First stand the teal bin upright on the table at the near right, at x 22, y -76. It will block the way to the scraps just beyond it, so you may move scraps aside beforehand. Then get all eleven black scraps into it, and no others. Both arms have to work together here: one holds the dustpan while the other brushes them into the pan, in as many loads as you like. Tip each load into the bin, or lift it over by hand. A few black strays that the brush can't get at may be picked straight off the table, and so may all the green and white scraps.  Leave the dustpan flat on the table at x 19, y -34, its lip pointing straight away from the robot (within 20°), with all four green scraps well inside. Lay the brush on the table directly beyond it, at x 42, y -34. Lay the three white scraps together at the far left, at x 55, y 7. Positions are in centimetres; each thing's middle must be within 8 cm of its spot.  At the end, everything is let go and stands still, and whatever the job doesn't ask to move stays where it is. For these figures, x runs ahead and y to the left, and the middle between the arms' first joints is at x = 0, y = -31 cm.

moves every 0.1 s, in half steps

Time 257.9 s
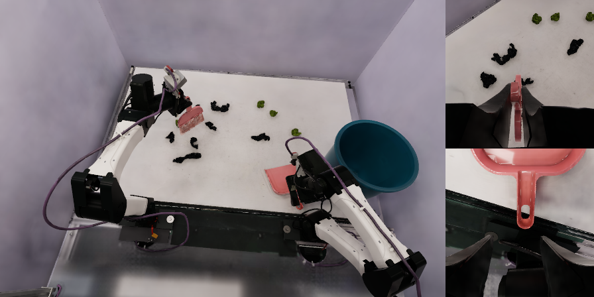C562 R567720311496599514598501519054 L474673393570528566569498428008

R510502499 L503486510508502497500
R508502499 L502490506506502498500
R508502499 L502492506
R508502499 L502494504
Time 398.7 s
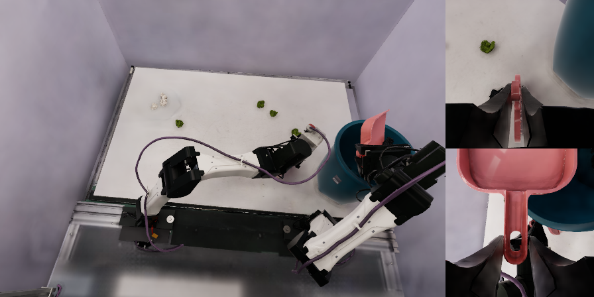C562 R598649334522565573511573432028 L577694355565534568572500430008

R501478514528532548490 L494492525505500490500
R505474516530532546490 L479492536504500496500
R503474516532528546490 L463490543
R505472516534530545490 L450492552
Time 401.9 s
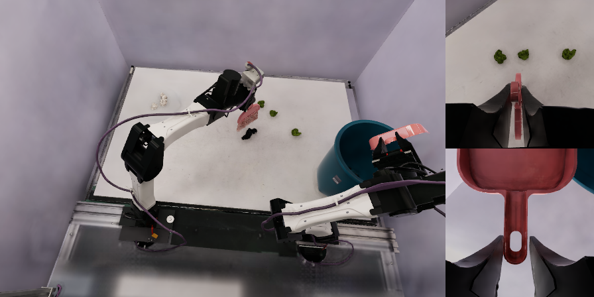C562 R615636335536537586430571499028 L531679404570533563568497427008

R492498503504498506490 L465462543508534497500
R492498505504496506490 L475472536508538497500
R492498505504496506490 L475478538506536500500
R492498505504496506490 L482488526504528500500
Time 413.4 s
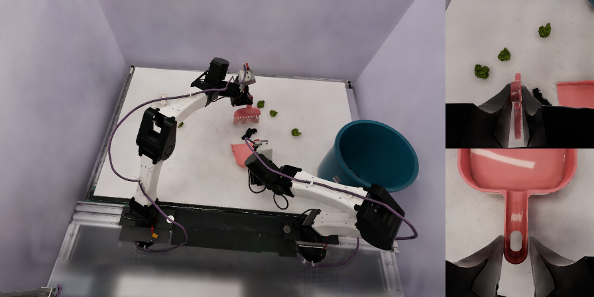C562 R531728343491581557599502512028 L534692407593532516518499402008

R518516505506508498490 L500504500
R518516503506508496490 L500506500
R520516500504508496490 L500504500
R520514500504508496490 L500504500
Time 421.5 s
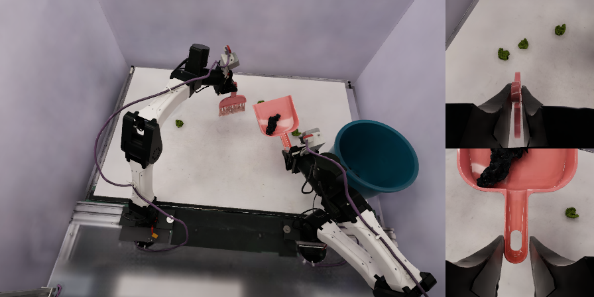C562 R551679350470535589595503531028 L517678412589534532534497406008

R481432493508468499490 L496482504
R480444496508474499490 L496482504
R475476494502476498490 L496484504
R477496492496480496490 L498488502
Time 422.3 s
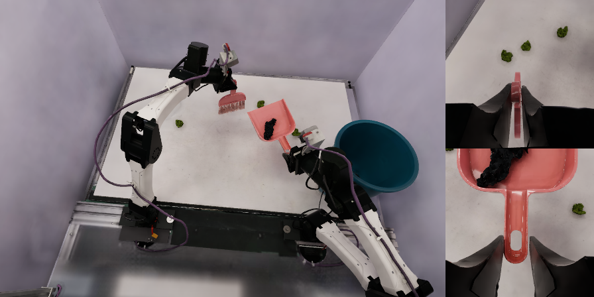C562 R550681347464544582592502539028 L517676413589533533535498406008

R486500501498490496490 L502498496
R488496503500492498490 L502498496
R488500503500492498490 L502498496
R486500503500492498490 L502498496
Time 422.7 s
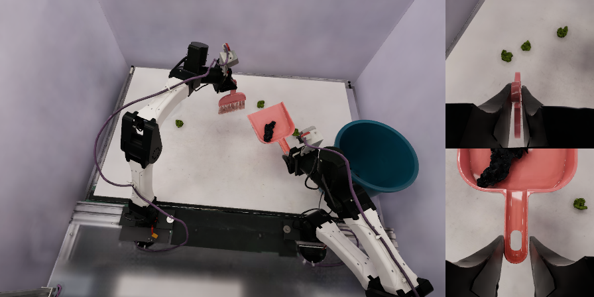C562 R550683346465547581592502539028 L517676413589533533535498406008

R488502503500492498490 L502498496
R488502505500492498490 L502498496
R486500505500490498490 L502498496
R486498505502492498490 L502498496
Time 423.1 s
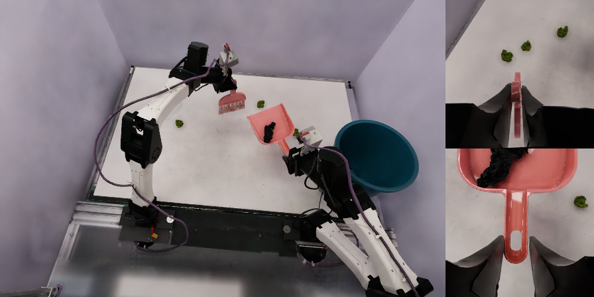C562 R551685346465549580592502539028 L517676413589533533535499406008

R484496505502492500490
R484492505504490500490
R484492505504490500490
R484492505504490500490
R487492507504492500490
R487492507504492502490
R487492507504492502490
R486492505504492502490
R484492505504492502490
R484492505504492502490
R486492505504492502490
R490482505504494502490 L502504500504502502500
R496474502502496502490 L506508500508502501500
R510448495502500500490 L514520497518506503500
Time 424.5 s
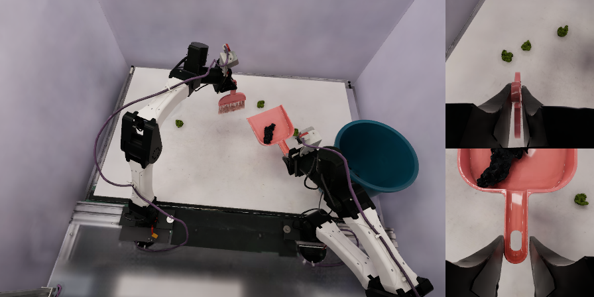C562 R551686345466551579592501539028 L517677413589533532534500406008

R521420490502506500490 L520530496528508504500
R518412495506504502490 L520516498528508504500
R521406492506506504490 L528504498536508503500
R527416490502508502490 L530492502542508503500
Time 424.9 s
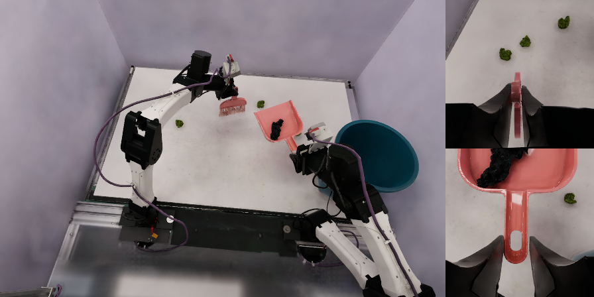C562 R556676344470550581594501534028 L519683411590532530529508405008

R531416485500510500490 L528500502544508502500
R535404485502512500490 L530502500546508504500
R537406483500512500490 L530502500548508504500
R535418485498512500490 L526498500546506504500
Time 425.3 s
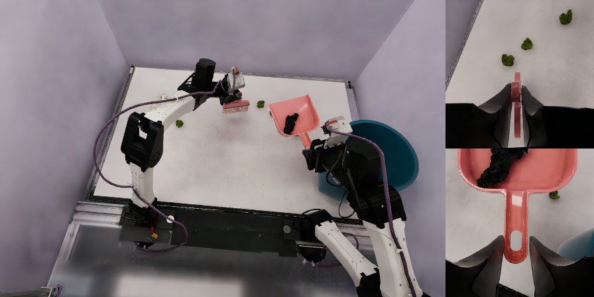C562 R563663341479550584597501524028 L523687408591529528521524405008

R545426484496518500490 L526496494552508504500
R551438482494522498490 L527498490558508503500
R535454487496514498490 L520492494548504502500
R541464489496520498490 L523496490552504502500
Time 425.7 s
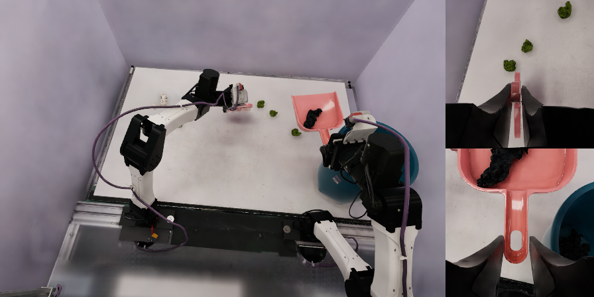C562 R573655339493553584600501508028 L527691403593527527514542410008

R547474490494524498490 L523500488556506501500
R563472487492536499490 L520514476564506501500
R571466488492542501490 L522520468566508503500
R563466483490540503490 L519520464570508500500
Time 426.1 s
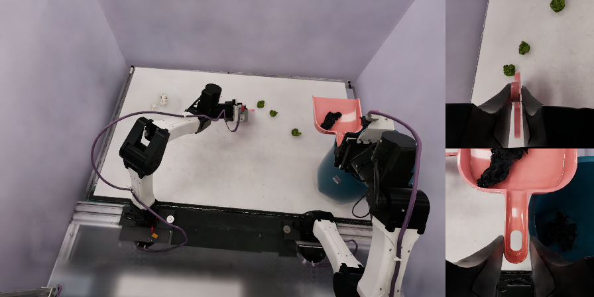C562 R585654336511558581599501486028 L529699396594524525506561421008

R559468479488540505490 L515512467572508500500
R547472480489538511490 L511506467572506496500
R537476481491536515490 L510504469570504494500
R519486488496534526490 L508510479560502493500
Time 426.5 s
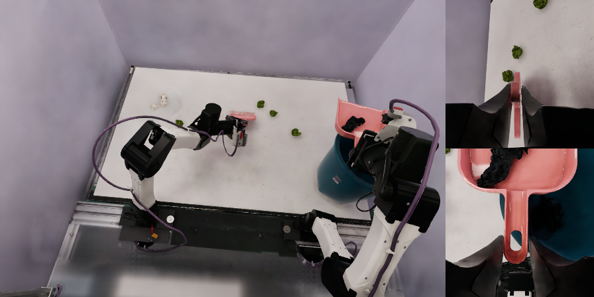C562 R595651332526564572593503464028 L530707387595520523499579439008

R507492493503534534490 L507520489552500492500
R494496502509532539490 L506532506538496493500
R487496507514530545490 L503556514524494496500
R481496514518528547490 L503560514512492499500
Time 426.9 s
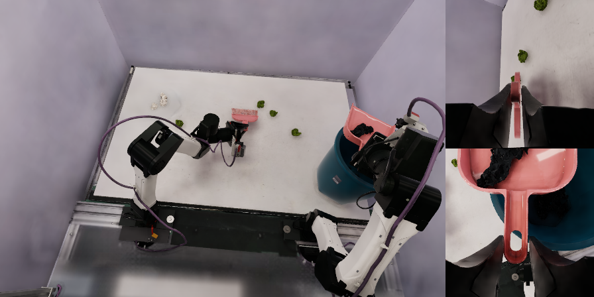C562 R597653329530569566583516446028 L531711385596513524500588452008

R481498516518530549490 L501550512508492499500
R479500518520528549490 L501530512506492498500
R479502518520526551490 L503522510506494498500
R483500519520528551490 L501522508504494500500
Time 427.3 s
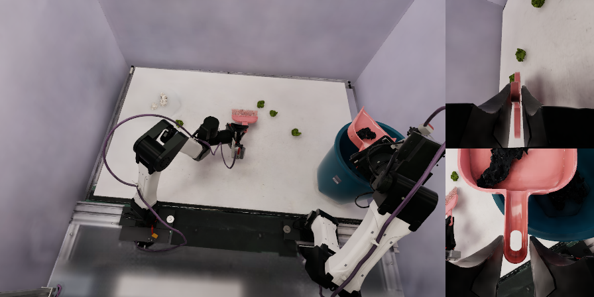C562 R597654329528571565566535433028 L531714385596511524501589455008

R484496521522528550490 L501524508502494502500
R482492526524524548490 L500526506500494502500
R484488527526526548490 L498526506498494502500
R488486527528526546490 L498526506498494502500
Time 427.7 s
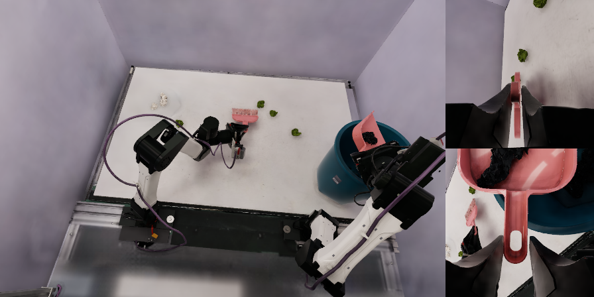C562 R597655330525571566544552427028 L531713386596510524502590456008

R488484529530526546490 L498528506498494504500
R492482529530526546490 L498528506498494504500
R494480531532526546490 L498528506498494504500
R499476532532526544490 L498528506498494502500
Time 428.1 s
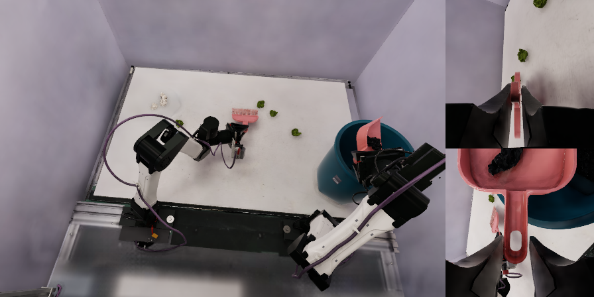C562 R597655331524570567521564426028 L531713386596510524502590456008

R501474532533526541490 L498528506498494502500
R505468532535526539490 L500526504498494502500
R511464531537526537490 L500520504498494502500
R515462531539526537490 L500516504498494502500
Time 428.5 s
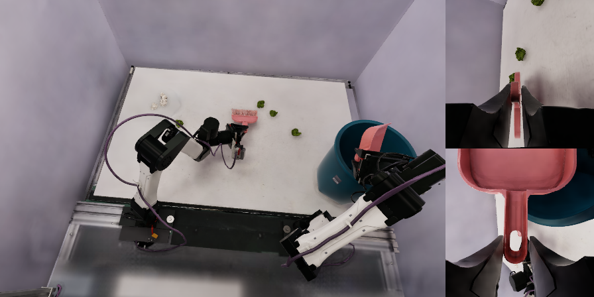C562 R600654332524566571491574434028 L531715386596511525502590456008

R515462531539526537490 L500516504
R514460529541524537490 L498516504
R514460529541524535490 L498516504
R518458527541524535490 L498516504
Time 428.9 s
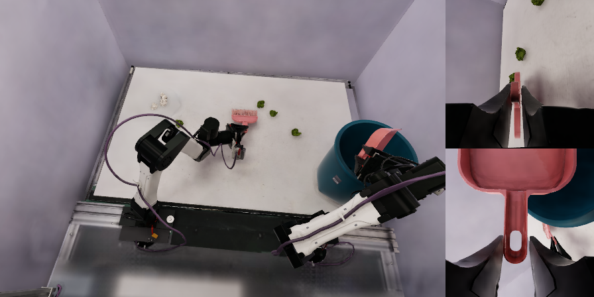C562 R604651333527561575466579448028 L531715386596511525502590456008

R518458525543524533490 L498516504
R524454520545524533490 L498516504
R529452516545524533490 L500516502
R527450516545522531490 L500514502
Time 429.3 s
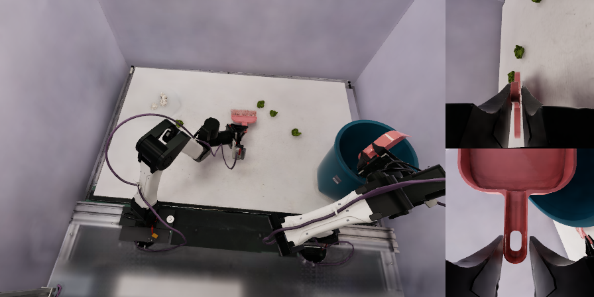C562 R609648333533554578445578469028 L531716386596512527501589455008

R523452516544516527490 L500508500
R515458517538510521490
R513460513533506515490
R513460511531506514490
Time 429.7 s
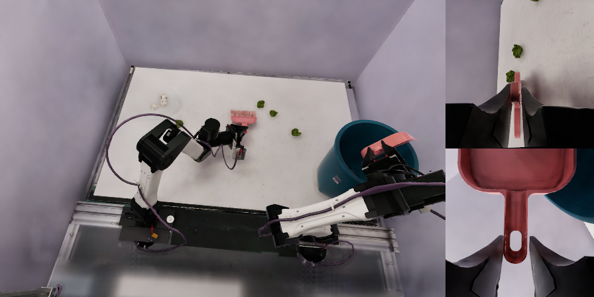C562 R612646333536547580434574487028 L531717386595512527501589455008

R515464511529506512490
R511466511527502510490
R509466511525502508490
R509466509525502508490
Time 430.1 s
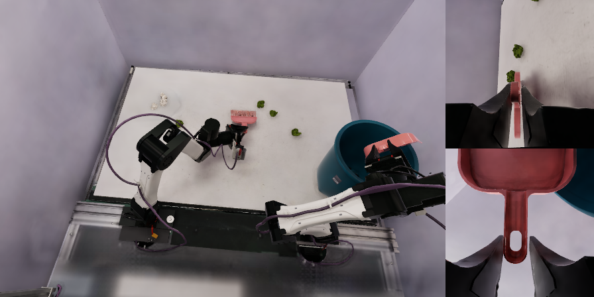C562 R615644333539543581429570497028 L531716386595512527502589455008

R507472509520498504490
R503474510516496503490
R501476512512492499490
R499478512510490497490
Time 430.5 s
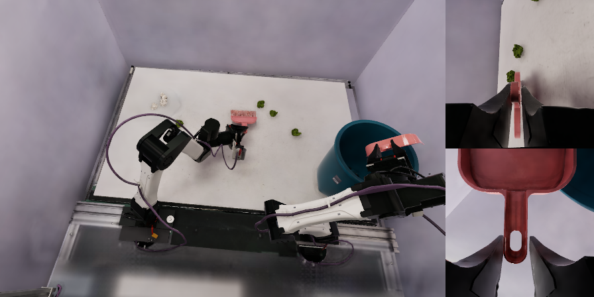C562 R616643333541541582427568503028 L531717386595512527502589455008

R499478510510490495490
R499480510510490495490
R497480510510490495490
R497480510510490495490
R495480510508490495490
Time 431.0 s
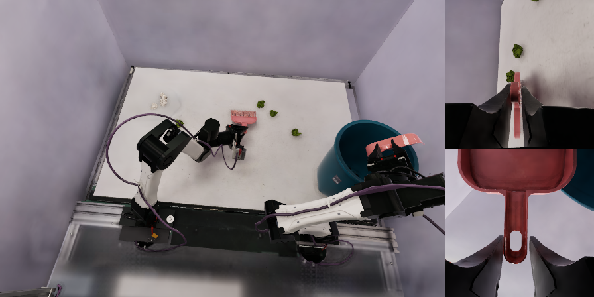C562 R616643333541540582427568503028 L531717386595512527502589455008

R495480510508490495490
R495480510508490495490
R497480510508490495490
R497480510508490495490
R497480510508490495490
R497480510508490495490
R495482510506488494490 L500500500500500500540
R493486511503486492490 L500500500500500500540
R487492509495480486490 L500500500500500500540
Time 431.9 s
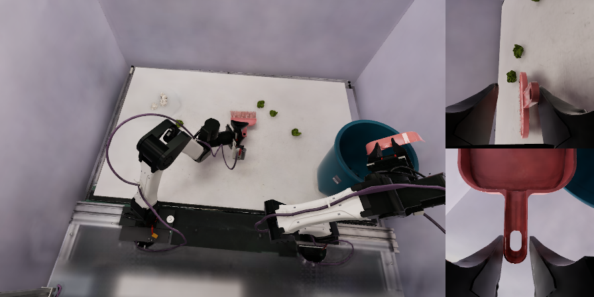C562 R616642334540539583428569503028 L531716386595512527502589455047

R481500510486476481490 L500502500500500500539
R471504510478468472490 L500502500500500500535
R461506509471464468490 L500502500500500500521
R458508505467462463490 L502504500500500504500
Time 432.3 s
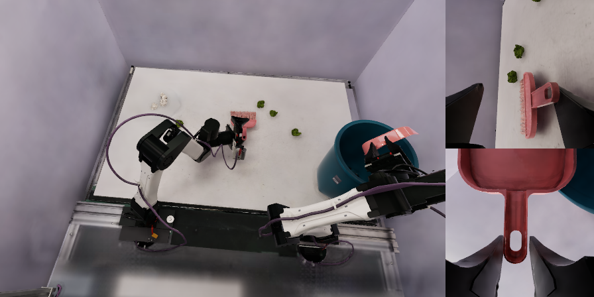C562 R612643336532542585435575487028 L531716387596511527502590455084

R460514501465464461490 L502506500501500508500
R466518499463466459490 L504510500501500518500
R470522496463468459490 L506514500500500526500
R475518492464468457490 L508514501503500536500
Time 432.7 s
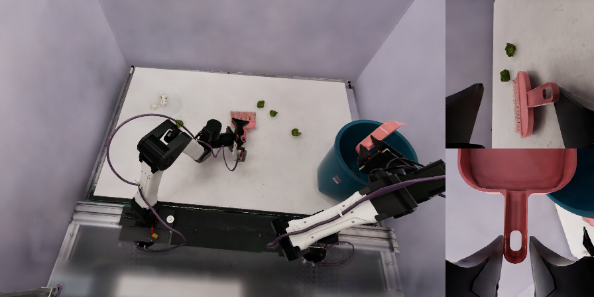C562 R604645337524550583453581465028 L531721385594519527495589454084

R481518487466468457490 L510500505507500542500
R487516485468468456490 L511488507510500543500
R485518487468466456490 L508486505510500545500
R481516487470464454490 L502492504508500550500
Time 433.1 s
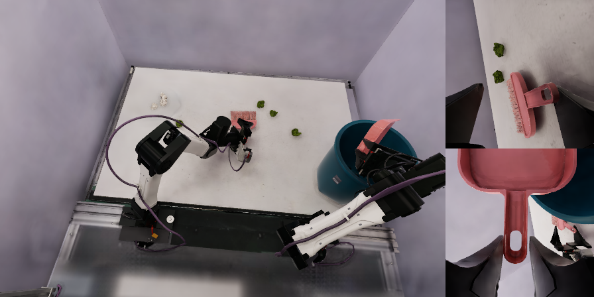C562 R601648337521558579474581448028 L534723386589536527479587456084

R479516486470462454490 L496502502506500554500
R485512483472464452490 L490504499506500556500
R491510483472466452490 L486500497507500558500
R497508484474466452490 L482500495507500562500
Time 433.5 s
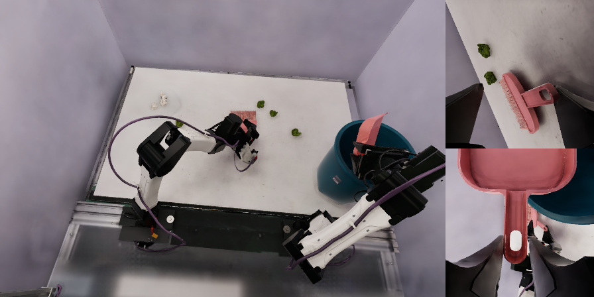C562 R596650336517563576500577436028 L535727386578555528458581458084

R501506484476466452490 L478500496507500564500
R505504484476466450490 L474500496507500564500
R505502484478466450490 L467510493505500566500
R503500484478464450490 L463512491501498566500
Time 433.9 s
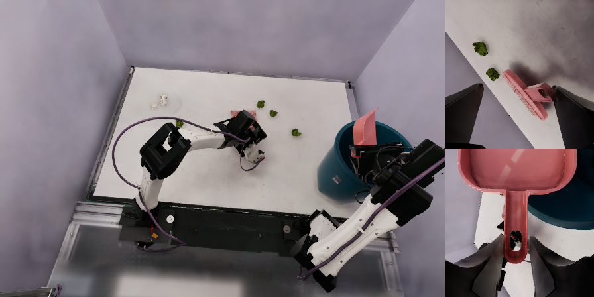C562 R594652335517567572526568431028 L535724386563571532440571462084

R507500483480464449490 L461512489499498568500
R509498485480464447490 L459498489497498564494
R509496485480464447490 L457482489499498562494
R511492487482464447490 L456476496496494548488
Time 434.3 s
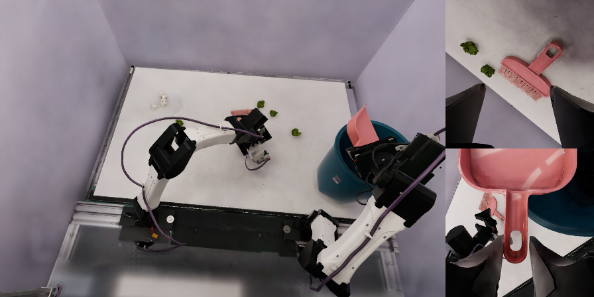C562 R593652333518569570552554434028 L535722386545582535426556463077

R515488489484468447490 L454480500491490539488
R519484490486470445490 L455492512485482519488
R520482494488468445490 L460498523482476503488
R524480496490468445490 L463500535481468485491
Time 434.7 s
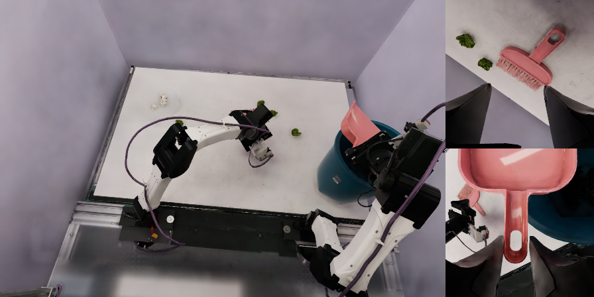C562 R592652332520569569573537442028 L534720388538586535425551457061

R528478496490470445490 L468496547480464476494
R524476498492468445490 L472490554479460466500
R520474500492466445490 L486484555481460459500
R508478505494462450490 L496480554482462455500
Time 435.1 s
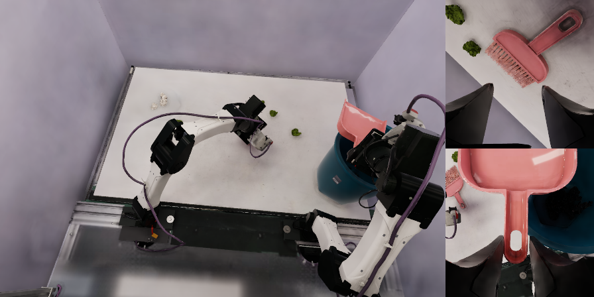C562 R592651332522569570586520453028 L529720395541584536439555442058

R499482508496460456490 L504478554484464453500
R477490516499456468490 L504476556484464451500
R462496521502454476490 L503476560484462451500
R446502526503450482490 L503474560484462451500
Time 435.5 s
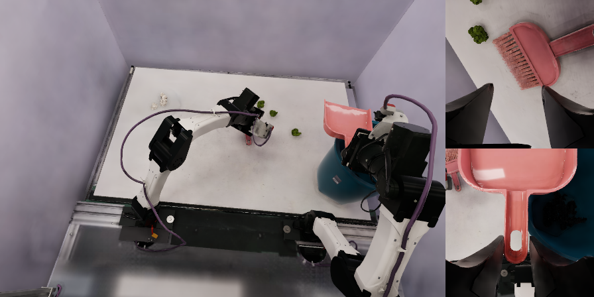C562 R585651333512568573598506479028 L529718403551576541466561429058

R440510529503450486490 L505472562484462451500
R438512531503452490490 L505470562486462449500
R438512531505454492490 L505468562486462449500
R432516534507452493490 L503468562486462449500
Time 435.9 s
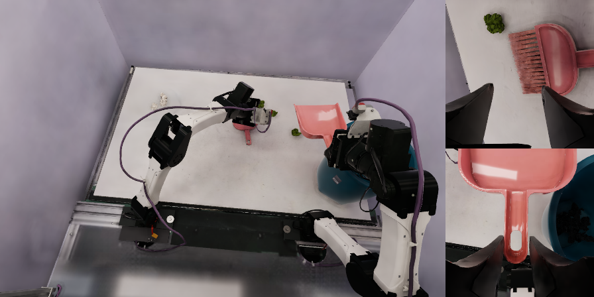C562 R573655335494569572600503505028 L529716411557567547493561421058

R424522534507450493490 L503468564486464449500
R446514528508464495490 L504472548491474461500
R446520524512468497490 L504470546493476462500
R446526524512470499490 L504468544493478464500
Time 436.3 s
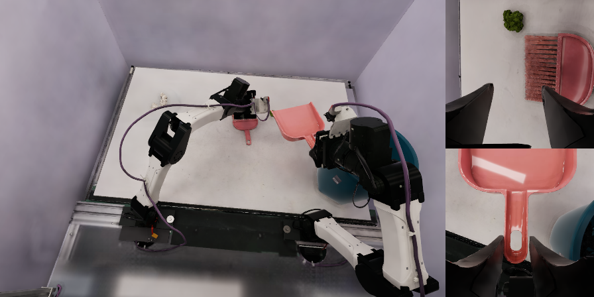C562 R563661336481570569597502525028 L530715417560560553515557419058

R438540523512468499490 L504470544493478464500
R434544523512468499490 L498474548491476465500
R434540525516470503490 L496472550493476466500
R430544526516470503490 L496468550493476464500
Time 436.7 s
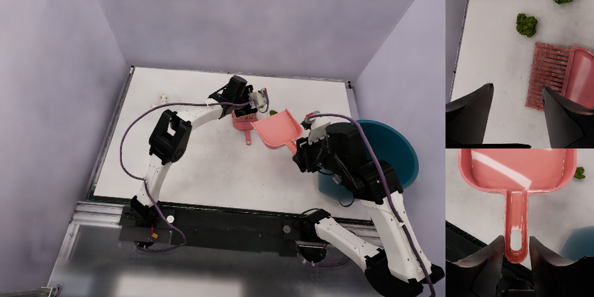C562 R553672337470571564591502541028 L530714422561554558531550419058

R448526524516478503490 L499466542496482470500
R445524520516482505490 L498464544495480468500
R443526519516486505490 L498464548495478466500
R445532514514488505490 L496466548495478468500
